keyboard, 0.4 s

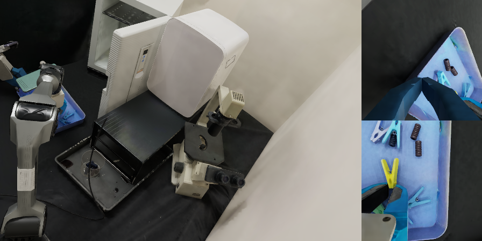R -251 880 761, -10 95 29, 71 -14 69, 11. L -403 852 858, 58 81 14, 81 -59 5, 0. Camera 900, 25 67 70, 94 -35 0

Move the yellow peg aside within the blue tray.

R> f2 z12 L> d1
